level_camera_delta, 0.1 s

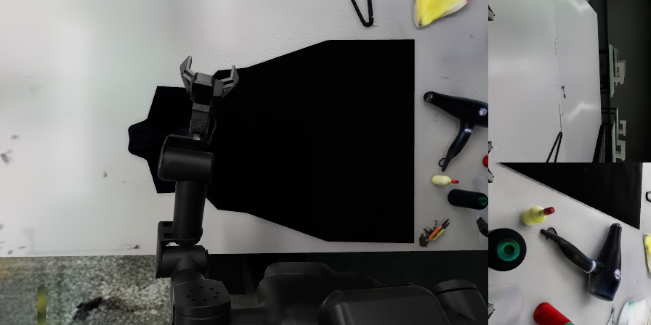R 874 824 -164, -12 70 70, 99 1 16, 107. L -18 741 272, 16 28 95, 98 2 -18, 107. Camera 968, 9 100 0, 100 -9 0

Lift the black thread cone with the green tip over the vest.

R503506503500500500500
